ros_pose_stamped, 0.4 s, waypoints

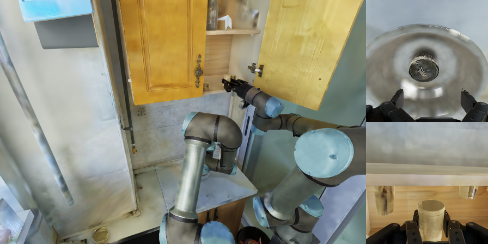R 525 -111 789, 98 16 15, -16 99 -5, 37. L 652 -36 128, 49 -1 -87, 2 100 -1, 88. Camera -269 436 1055, 82 -31 -49, -35 -94 0
right_pose: {position: {x: 0.5254, y: -0.1106, z: 0.7892}, orientation: {x: -0.071, y: 0.650, z: 0.044, w: 0.756}}
right_gripper: {position: 0.0368}
left_pose: {position: {x: 0.6522, y: -0.0355, z: 0.1280}, orientation: {x: 0.008, y: 0.967, z: -0.005, w: 0.254}}
left_gripper: {position: 0.0876}

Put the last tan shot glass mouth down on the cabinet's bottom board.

right_pose: {position: {x: 0.5510, y: -0.1080, z: 0.7857}, orientation: {x: -0.062, y: 0.652, z: 0.059, w: 0.753}}
right_gripper: {position: 0.0003}
left_pose: {position: {x: 0.6564, y: -0.0415, z: 0.1082}, orientation: {x: 0.003, y: 0.973, z: -0.004, w: 0.229}}
